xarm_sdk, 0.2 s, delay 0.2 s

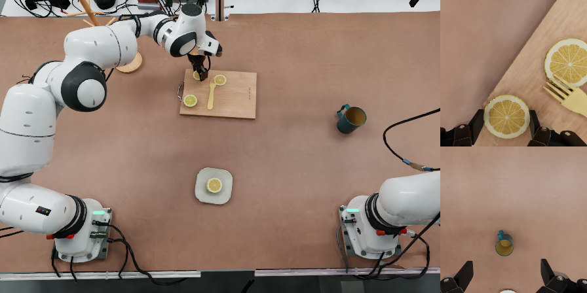R 520 -567 476, -6 2 -100, 2 -100 -2, 88. L 627 108 25, -1 0 -100, -87 -49 1, 61. Camera -108 18 1029, 36 0 -93, -1 -100 0
right.set_servo_cartesian([520.4, -567.1, 476.5, -179.0, 3.5, 1.1])
right.set_gripper_position(843)
left.set_servo_cartesian([627.0, 108.1, 25.4, 179.6, 0.2, -60.6])
left.set_gripper_position(584)

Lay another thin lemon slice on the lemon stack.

right.set_servo_cartesian([520.4, -567.2, 476.5, -179.0, 3.5, 1.1])
left.set_servo_cartesian([622.5, 108.3, 47.2, 179.8, 0.2, -60.7])
left.set_gripper_position(431)
